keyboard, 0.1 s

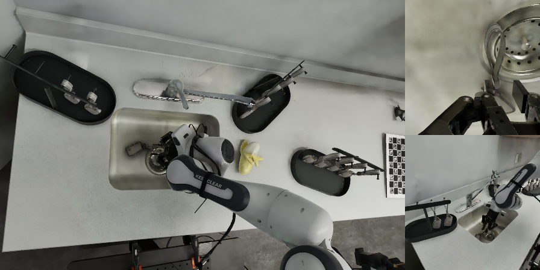R 184 978 111, -44 89 9, -12 4 -99, 30. Camera 1018, 35 92 17, 93 -36 0

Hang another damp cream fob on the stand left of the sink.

> j2
